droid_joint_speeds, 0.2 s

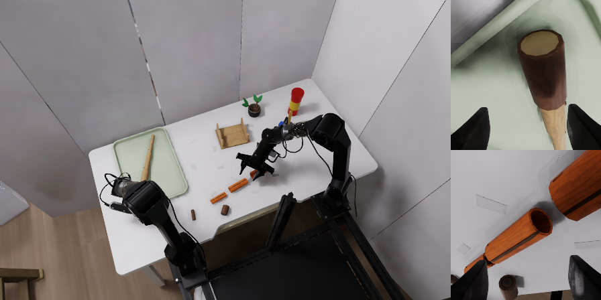R joints 33 107 -52 43 37 36, 228 -48 68, -10 45 -89, -62 -73 -29, 55. L joints 25 101 -48 -37 33 -88, 322 383 72, 33 -20 -92, 60 80 3, 54. Camera -333 279 1292, 49 -20 -85, -38 -92 -1

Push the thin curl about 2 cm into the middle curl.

[0.02, 0.05, 0.03, 0.18, -0.09, 0.56, 0.44, -0.16, -0.05, -0.08, 0.37, 0.21, 0.12, 0.52]
